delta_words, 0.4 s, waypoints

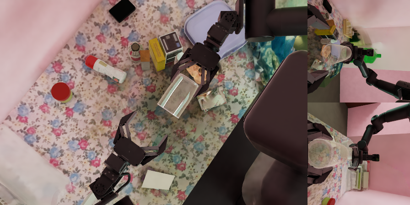R 81 1006 241, -56 17 -81, -83 -3 56, 67. L -3 997 145, 60 3 80, 80 1 -60, 95. Camera 1199, 0 98 20, 100 0 0

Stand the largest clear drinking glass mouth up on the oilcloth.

R left 11 up 7 tipnear 7 cw 2 tipleft 3 close 12 L right 3 down 1 away 2 tipaway 2 tipright 1 open 1
